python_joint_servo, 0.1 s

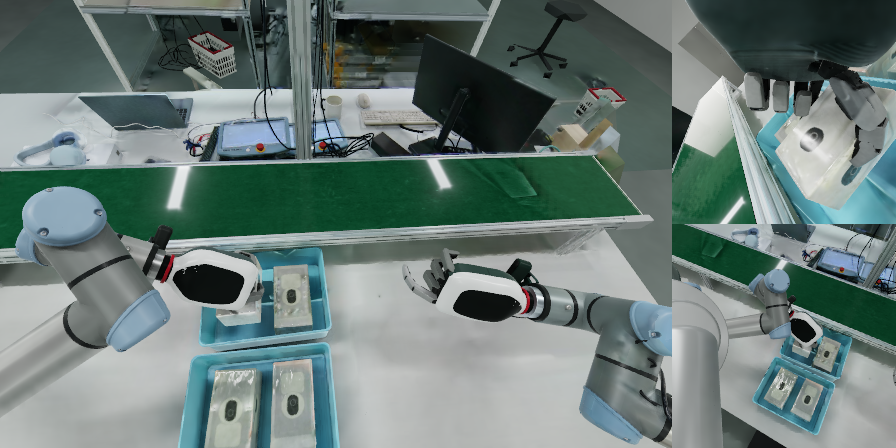R joints 40 -102 117 -146 -104 -175, 439 -209 225, 62 53 -58, -6 77 64, 94, tips 39 55 200, 46 165 207, 32 113 125, 3 132 143, -23 143 118. L joints -41 -116 -128 46 140 172, 412 230 156, 25 4 -97, 16 -99 0, 76, tips -25 71 200, -32 161 208, -19 114 125, -3 124 104, 17 127 84. Camera 152 28 825, 55 -3 -83, 3 -100 6
right.servo_j([0.696, -1.785, 2.051, -2.546, -1.821, -3.048])
right.gripper.move(0.094)
right.move_thumb(0.039, 0.055, 0.200)
right.move_index(0.046, 0.165, 0.207)
right.move_middle(0.032, 0.113, 0.125)
right.move_ring(0.003, 0.132, 0.143)
right.move_little(-0.023, 0.143, 0.118)
left.servo_j([-0.723, -2.027, -2.226, 0.799, 2.440, 3.001])
left.gripper.move(0.076)
left.move_thumb(-0.025, 0.071, 0.200)
left.move_index(-0.032, 0.161, 0.208)
left.move_middle(-0.019, 0.114, 0.125)
left.move_ring(-0.003, 0.124, 0.104)
left.move_little(0.017, 0.127, 0.084)

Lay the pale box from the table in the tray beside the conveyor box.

right.gripper.move(0.096)
right.move_thumb(0.038, 0.055, 0.200)
right.move_index(0.045, 0.164, 0.207)
left.servo_j([-0.658, -1.961, -2.141, 0.670, 2.382, 3.023])
left.gripper.move(0.029)
left.move_little(0.016, 0.127, 0.084)
